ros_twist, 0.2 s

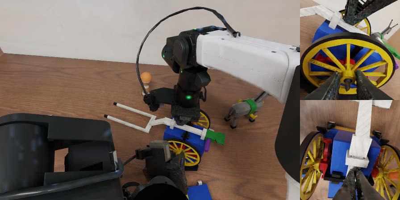R 331 -65 130, 1 0 -100, 100 -4 1, 0. L 246 -60 83, 89 -41 -21, -26 -82 52, 19. Camera -25 2 567, 70 4 -71, 9 -100 3

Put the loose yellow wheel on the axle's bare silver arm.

right_twist: {linear: {x: 0.002, y: 0.000, z: 0.000}, angular: {x: 0.03, y: -0.03, z: 0.00}}
right_gripper: {position: 0.000}
left_twist: {linear: {x: 0.000, y: -0.001, z: 0.001}, angular: {x: 0.00, y: 0.00, z: 0.00}}
left_gripper: {position: 0.031}
